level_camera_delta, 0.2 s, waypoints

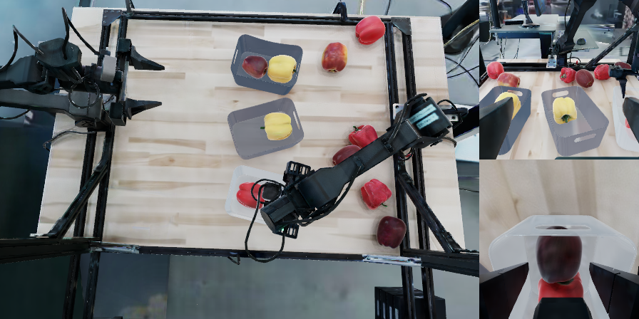R 115 880 80, -16 99 3, -24 -1 -97, 69. L -186 678 318, 99 17 -2, -3 0 -100, 80. Camera 959, 0 98 21, 100 0 0

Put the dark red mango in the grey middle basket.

R500486500500500500501 L500500500500500500501
